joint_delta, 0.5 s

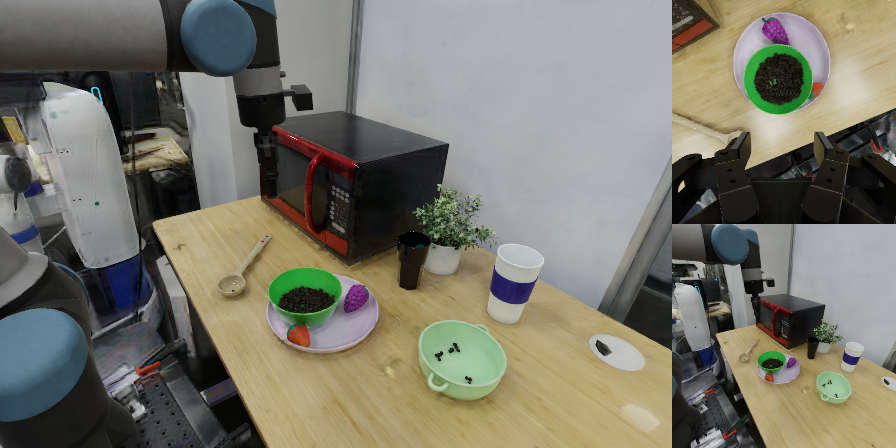R joints -189 -107 111 -96 -92 22, 394 65 323, 3 -4 -100, -51 -86 2, 56. Camera 60 -475 589, 59 65 -49, 74 -67 1

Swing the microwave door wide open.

R665700338392486459500
